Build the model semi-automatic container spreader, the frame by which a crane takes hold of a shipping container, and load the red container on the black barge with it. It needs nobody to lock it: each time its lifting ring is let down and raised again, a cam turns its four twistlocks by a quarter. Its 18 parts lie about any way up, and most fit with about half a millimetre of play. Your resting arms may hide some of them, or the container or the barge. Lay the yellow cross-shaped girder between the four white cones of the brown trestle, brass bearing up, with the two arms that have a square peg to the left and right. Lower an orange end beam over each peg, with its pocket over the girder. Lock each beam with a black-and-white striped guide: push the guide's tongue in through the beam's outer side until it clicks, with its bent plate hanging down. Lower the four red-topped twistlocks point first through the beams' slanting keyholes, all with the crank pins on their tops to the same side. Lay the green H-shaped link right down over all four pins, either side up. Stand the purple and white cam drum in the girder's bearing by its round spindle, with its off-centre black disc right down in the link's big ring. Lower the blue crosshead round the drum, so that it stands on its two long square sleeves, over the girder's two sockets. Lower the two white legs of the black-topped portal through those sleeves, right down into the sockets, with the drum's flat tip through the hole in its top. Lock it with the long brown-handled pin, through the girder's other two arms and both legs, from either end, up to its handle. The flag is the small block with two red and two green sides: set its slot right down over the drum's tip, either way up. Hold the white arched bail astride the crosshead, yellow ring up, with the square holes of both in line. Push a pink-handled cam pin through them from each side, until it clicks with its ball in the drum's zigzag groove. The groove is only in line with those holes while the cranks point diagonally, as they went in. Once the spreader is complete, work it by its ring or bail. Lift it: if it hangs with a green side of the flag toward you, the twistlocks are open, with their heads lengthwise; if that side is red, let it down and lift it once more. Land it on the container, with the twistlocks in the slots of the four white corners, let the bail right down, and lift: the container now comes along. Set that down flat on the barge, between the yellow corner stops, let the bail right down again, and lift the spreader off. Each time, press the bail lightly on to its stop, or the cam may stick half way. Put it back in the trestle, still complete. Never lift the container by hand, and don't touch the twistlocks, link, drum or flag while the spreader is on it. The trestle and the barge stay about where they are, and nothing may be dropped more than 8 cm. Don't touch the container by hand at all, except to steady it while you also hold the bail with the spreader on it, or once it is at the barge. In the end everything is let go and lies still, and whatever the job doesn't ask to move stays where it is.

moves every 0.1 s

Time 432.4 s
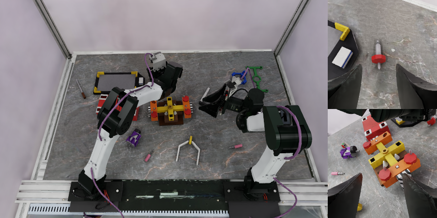C560 R531703377406498535532536588060 L482721430463535586591497541048

R503490500504500501500 L501502499
R503492500504500501500 L501502499
R503493501503501501500 L500502499
R503493501503501501500 L500502499
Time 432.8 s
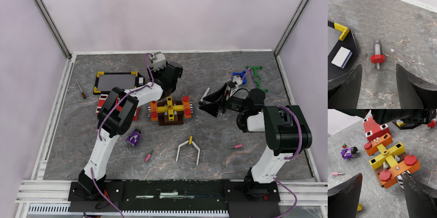C560 R532701377406497535531535588060 L482721431463535586591497541048

R501495501 L500502499
R500497500 L500502499
L500502499
L500502499
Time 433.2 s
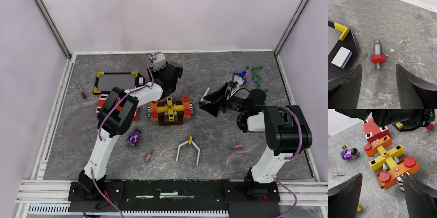C560 R532700377406496535532533589060 L482721431463535586591497541048

L500502499
L500502499
L496508503499499501500
L493513507498498502500
L492519510498498502500
L492522512498498502500
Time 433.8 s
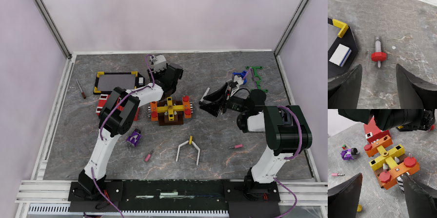C560 R532700377406496535532534589060 L482725430462536585591500541048

L491518515499497501500
L491509518501497500500
L492503519502497499500
L493501517502497499500
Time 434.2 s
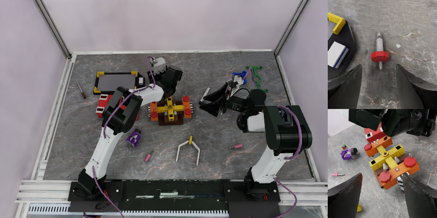C560 R532700377406496535532534589060 L481731432460538584591502542048

L494501515502498499500
L494502514
L493503513501498499500
L493502514
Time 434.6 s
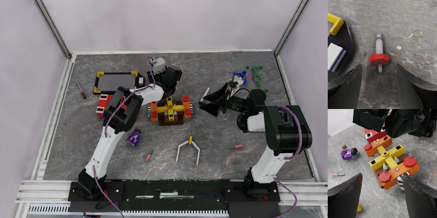C560 R532700377406496535532534589060 L480733434460537583590502543048

L494501514
L495499511
L495498510
L496497509
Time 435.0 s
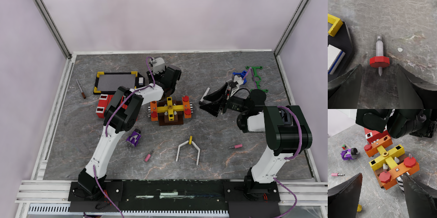C560 R532700377406496535532533589060 L479734435459538583590502543048

L496496509
L496496509
L496496509
L497497508
L498498506
L500499502
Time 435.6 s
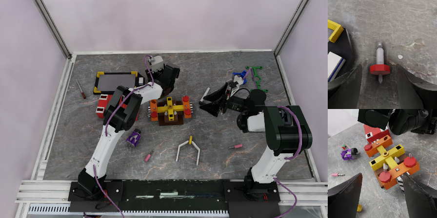C560 R532700377406496535532534589060 L478733437459537583590500544048

hold
hold
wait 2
L501500499500499501466
L501500499500499501465
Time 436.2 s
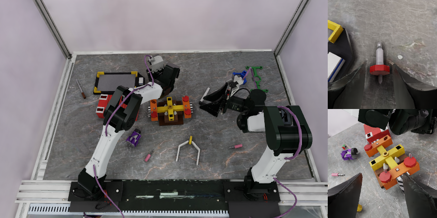C560 R532700377406496535532534589060 L478733437459537583590500544039

L501500500500499501475
L501501498500500501487
L500500498499500501487
L500500498499500501487
L500500498
L500500498
L499500498
L498500498
L498500498
L499500498
L498500498
L499500499
hold
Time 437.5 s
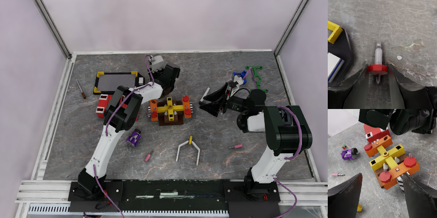C560 R532700377406496535532534589060 L478733438458537583590501545028

hold
L498496495496500502490
L497492491493501505490
L498474487489505509490
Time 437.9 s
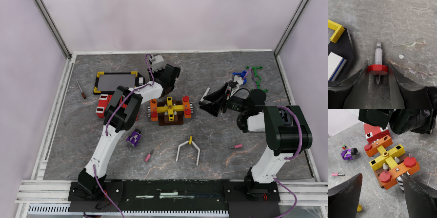C560 R532700377406496535532534589060 L478733437457538582589505545028

L499456485486508512490
L502455482481516518490
L508455483478522520490
L510462481476527522490
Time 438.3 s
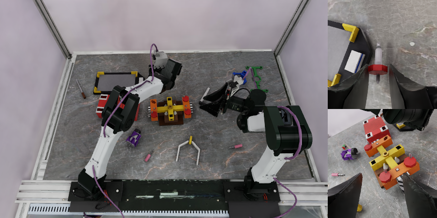C560 R532700377406496535532534589060 L476727431458547578590531530028

L510472479474529524490
L508478477473531524490
L507478477473532524490
L507474478474533523490
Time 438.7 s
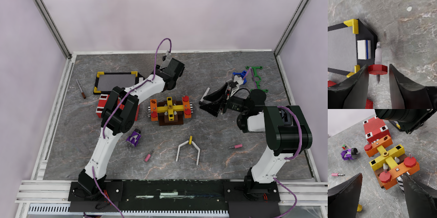C560 R532700377406496535532534589060 L477726423464560572581558492028

L508469480475533521490
L508466480475534520490
L508467479475535519490
L506469477475536519490
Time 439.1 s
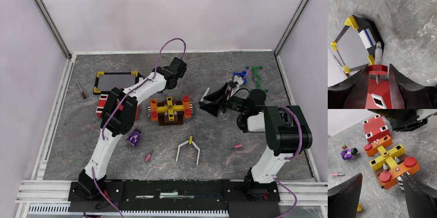C560 R532700377406496535532534589060 L477722416469571563557567453028

L506471476475537518490
L507471476475537517490
L507471476475538516490
L507470476474538515490
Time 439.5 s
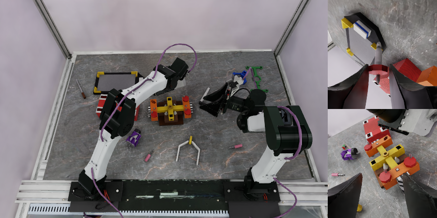C560 R532700377406496535532534589060 L477719408472581552522558421028

L507471474474539514490
L507471473474539512490
L506472470473540511490
L506472469473541510490
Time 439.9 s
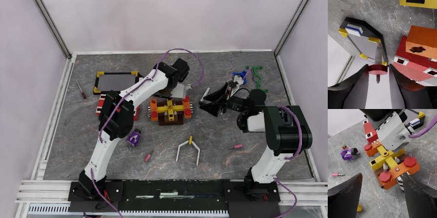C560 R532700377406496535532534589060 L477715401473588540488538408028

L507473468473541509490
L508474468474540506490
L510476468475540504490
L515483480485532498490
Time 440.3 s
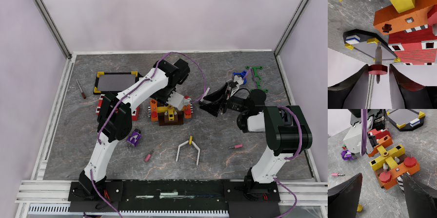C560 R532700377406496535532534589060 L478709393475594524448508415028

L520489491495526492490
L512498491498516492490
L504507488498509494490
L504506492499504494490
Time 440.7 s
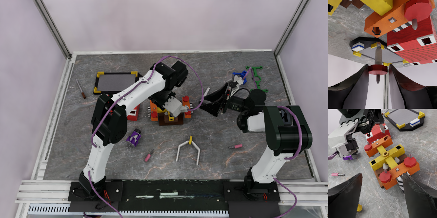C560 R532700377406496535532534589060 L478710389479595522435503424028

L506503496500502494490
L508497499501501493490
L508495499501501493490
L507495498501501494490
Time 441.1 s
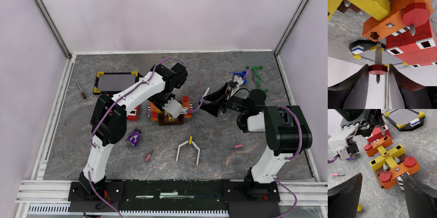C560 R532700377406496535532534589060 L478711389479595522435503424028

L506495498501501494490
L505495498501501495490
L504496499501500496490
L503499500
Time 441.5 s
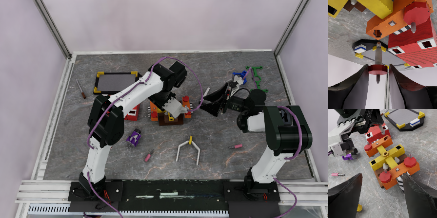C560 R532700377406496535532534589060 L479709388484596524434508425028

L502502500
L500503500
L499503500
L499503500
L499503500
L499503500
L499503500
L499503500
L499503500
L501503499
L504503499500501501490
L503506499
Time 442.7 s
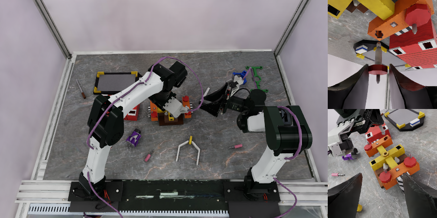C560 R532700377406496535532534589060 L480709388485596524434509425028

L502508499499501501490
L501509500
L500509501498500502490
L501508501
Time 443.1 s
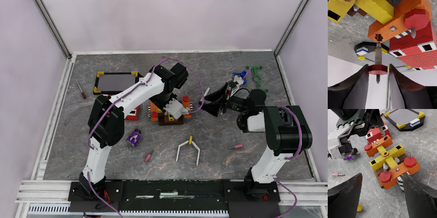C560 R532700377406496535532534589060 L481710388485596524433508426028

L501507501
L501506501
L501504501
L500503502
L500503502
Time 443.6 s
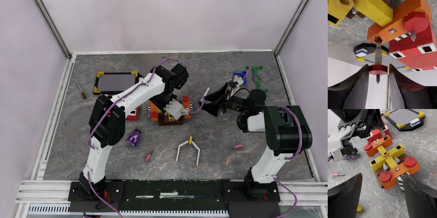C560 R532700377406496535532534589060 L481711388484596523433507426028

L501502502
L501500501
L500498501
L500498500
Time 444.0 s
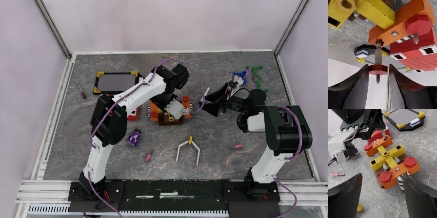C560 R532700377406496535532534589060 L481712388484596522433506426028

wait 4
L498501501
L496503502500499500490
L496505502499499501490
L495508501
L496511501498499502490
L496513501498499502490
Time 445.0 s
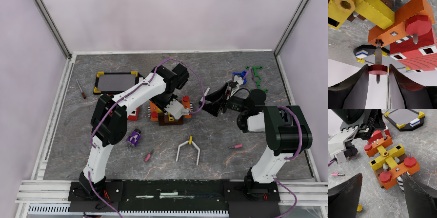C560 R532700377406496535532534589060 L481713388483596522433505426028

L496514501497499503490
L496513502498499502490
L496509502
L497507502
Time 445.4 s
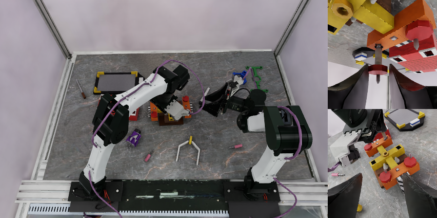C560 R532700377406496535532534589060 L481715388482596521433504426028

L497507501
L497507501
L497507501
L497507501
L497507501
L497506501
L497504500
L497501500
